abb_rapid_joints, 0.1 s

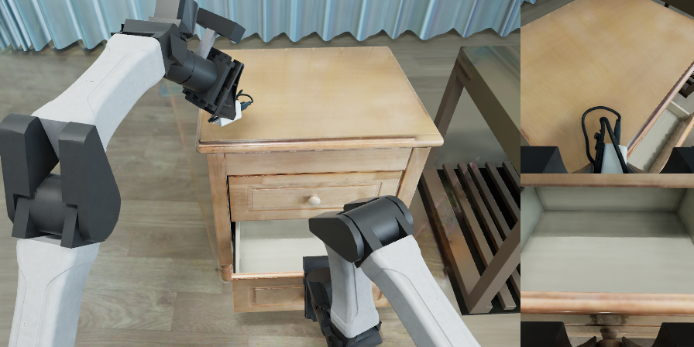R joints 25 164 52 75 19 14, 386 -132 71, 82 2 -57, 3 -100 0, 25. L joints -14 135 137 -47 24 22, 556 62 475, 52 -55 -66, -72 -69 0, 31. Camera -99 13 928, 73 -2 -69, -3 -100 0
T_ROB_R: MoveAbsJ [25.1,164.1,52.5,74.8,19.2,13.6], vmax, fine, tool0;
T_ROB_R: g_MoveTo 25.2;
T_ROB_L: MoveAbsJ [-14.5,135.1,136.6,-47.0,23.6,21.7], vmax, fine, tool0;
T_ROB_L: g_MoveTo 30.6;

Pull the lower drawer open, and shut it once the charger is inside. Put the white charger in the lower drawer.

T_ROB_R: MoveAbsJ [28.7,161.3,43.0,74.8,21.1,18.8], vmax, fine, tool0;
T_ROB_R: g_MoveTo 0.0;
T_ROB_L: MoveAbsJ [-20.6,129.5,126.9,-44.3,30.1,26.4], vmax, fine, tool0;
T_ROB_L: g_MoveTo 0.0;
